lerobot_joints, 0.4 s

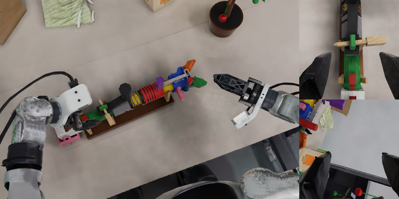R joints -53 -111 84 -22 -29 -16 -44, 274 -178 213, 71 70 -9, -16 29 94, 64. L joints -89 70 -96 21 -61 7 -69, 314 125 154, 4 -65 -76, -100 -8 2, 60. Camera 66 65 940, 28 -10 -96, -33 -94 0
{"right_j1.pos": -52.9, "right_j2.pos": -110.9, "right_j3.pos": 83.9, "right_j4.pos": -21.7, "right_j5.pos": -29.2, "right_j6.pos": -15.8, "right_j7.pos": -43.8, "right_grip.pos": 81, "left_j1.pos": -89.3, "left_j2.pos": 70.3, "left_j3.pos": -95.6, "left_j4.pos": 20.6, "left_j5.pos": -60.6, "left_j6.pos": 6.5, "left_j7.pos": -68.7, "left_grip.pos": 76}

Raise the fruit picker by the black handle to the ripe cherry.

{"right_j1.pos": -52.9, "right_j2.pos": -110.9, "right_j3.pos": 83.9, "right_j4.pos": -21.7, "right_j5.pos": -29.2, "right_j6.pos": -15.8, "right_j7.pos": -43.8, "right_grip.pos": 81, "left_j1.pos": -81.6, "left_j2.pos": 69.1, "left_j3.pos": -90.7, "left_j4.pos": 22.4, "left_j5.pos": -71.3, "left_j6.pos": -2.7, "left_j7.pos": -67.1, "left_grip.pos": 75}
